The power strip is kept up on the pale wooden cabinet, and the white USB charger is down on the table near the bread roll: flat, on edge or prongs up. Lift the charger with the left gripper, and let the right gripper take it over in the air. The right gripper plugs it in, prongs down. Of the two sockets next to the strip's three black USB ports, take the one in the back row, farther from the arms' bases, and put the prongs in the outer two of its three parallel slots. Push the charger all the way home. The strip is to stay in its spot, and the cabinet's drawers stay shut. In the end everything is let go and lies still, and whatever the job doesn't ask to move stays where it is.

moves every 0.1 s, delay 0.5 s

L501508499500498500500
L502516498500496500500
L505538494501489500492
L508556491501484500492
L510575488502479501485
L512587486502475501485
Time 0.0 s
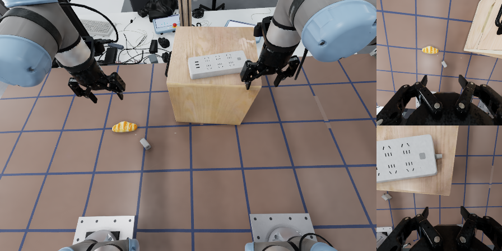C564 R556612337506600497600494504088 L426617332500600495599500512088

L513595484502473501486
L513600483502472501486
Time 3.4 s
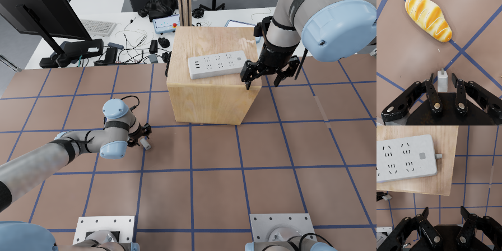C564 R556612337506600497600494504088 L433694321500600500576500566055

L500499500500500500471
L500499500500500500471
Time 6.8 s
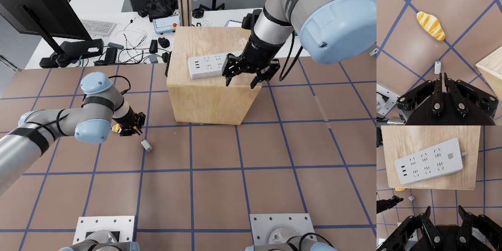C564 R536606334486599501599514495078 L436669321506600496573498568025

L499507498
L499503499
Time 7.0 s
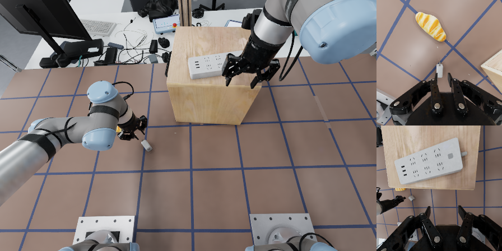C564 R536606334486599501599514495078 L435675320502600499576500565048

hold
hold
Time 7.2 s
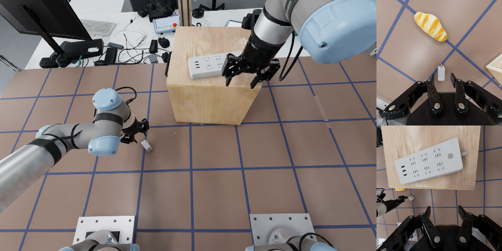C564 R536606334486599501599514495078 L435679319499600500578500563054

hold
hold
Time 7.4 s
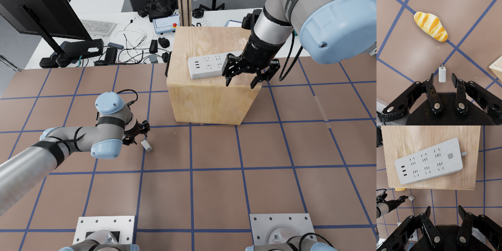C564 R536606334486599501599514495078 L434680319498600501578501562055

L501506501499500499500
L501512501
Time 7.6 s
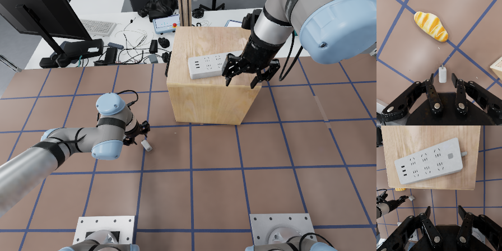C564 R536606334486599501599514495078 L434680319498600501578501562055

L502523501499499498500
L502532501498498497500
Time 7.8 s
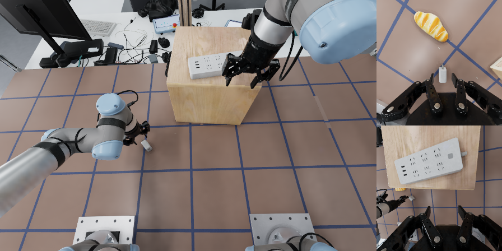C564 R536606334486599501599514495078 L434680319498600501578501562055

L502535501499498498500
L501535501
L501532500
L500528500
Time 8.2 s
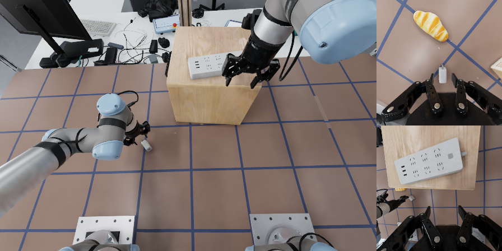C564 R536606334486599501599514495078 L435682319498600501578501562055

L500521500
L500516500
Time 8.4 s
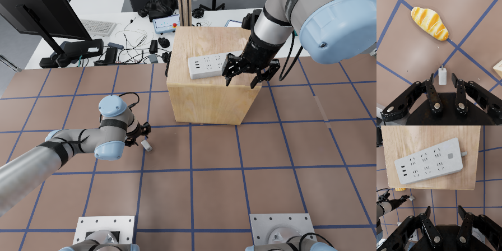C564 R536606334486599501599514495078 L435686319499600500578500563055

L500510500500500500460
L500506500500500500460
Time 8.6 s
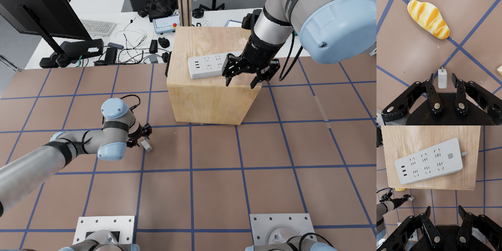C564 R536606334486599501599514495078 L435690319500600500577500563055

L500502500500500500460
L500500500
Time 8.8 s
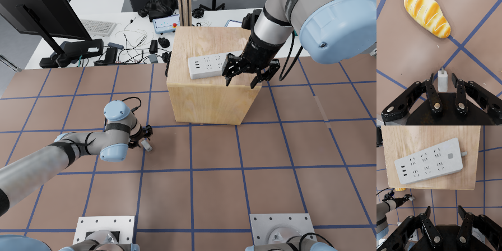C564 R536606334486599501599514495078 L435694319500600500577500563055

L500499500500500500462
L500499500500500500471
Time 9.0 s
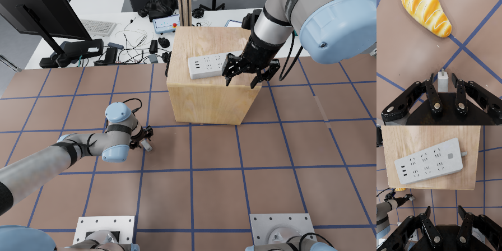C564 R536606334486599501599514495078 L435695319500600500577500563055

L500499500500500500471
L500499500500500500471
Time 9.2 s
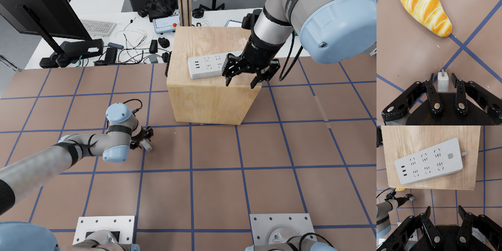C564 R536606334486599501599514495078 L435696319500600500577500563038

R500500500500500500492 L500491500
R500500500500500500492 L500482500
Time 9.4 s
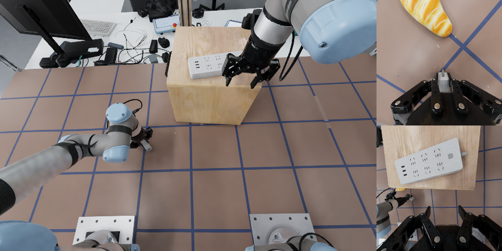C564 R536606334486599501599514495078 L435696319500600500577500563029

R500500500500500500492 L500459501
L501438502500500499490
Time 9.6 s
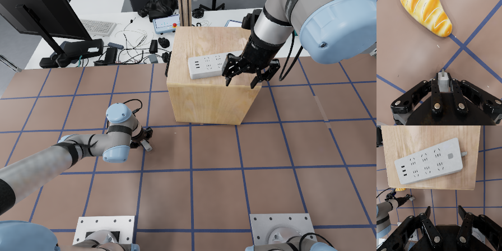C564 R536606334486599501599514495078 L435696319500600500577500563029

R493497499500501502500 L505419503498497496490
R487495498500501504500 L509407504496495493490
R468488495501504509500 L516400506492490488490
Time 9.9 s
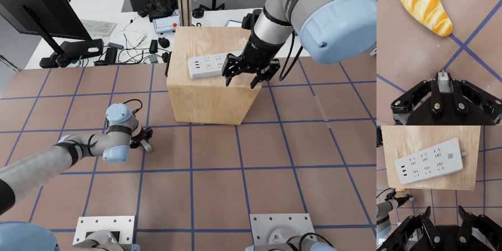C564 R536606334486599501599514495078 L435695319500600500577500563029

R452482493502505513500 L522397508489486483490
R435476491503508518500 L528395510486483479490
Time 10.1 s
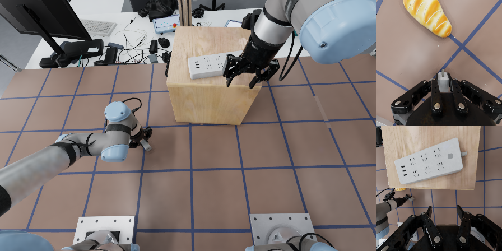C564 R536606334486599501599514495070 L435690319500600500577500563029

R422471489504509522500 L531394511485481477490
R415468488504510524500 L533393512484480476490
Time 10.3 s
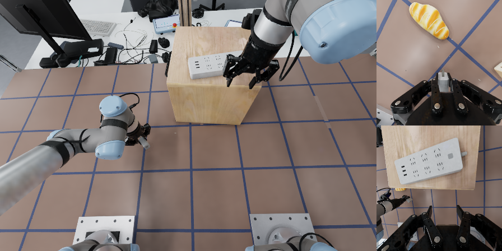C564 R535605334485599501599515495070 L436680319501600499577500564029

R411467486504511525500 L533393512484479475490
R409466486504511526500 L534393513483479475490
